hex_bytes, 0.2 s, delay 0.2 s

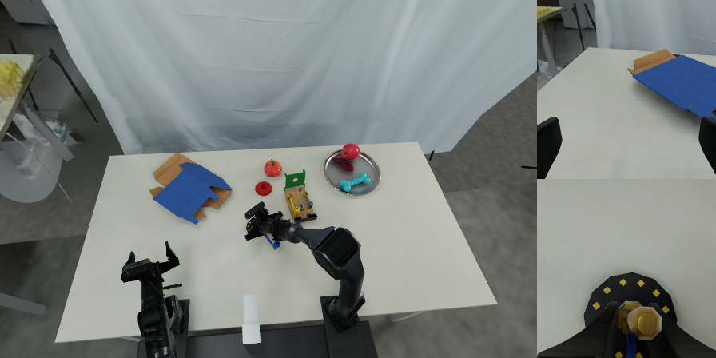R -16 1006 465, -36 82 46, 79 0 62, 20. L -353 884 310, -33 25 91, 94 2 33, 100. Camera 1054, 2 83 56, 100 -3 0

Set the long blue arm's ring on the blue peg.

85680179E7A77C5893D72800800800800800800000
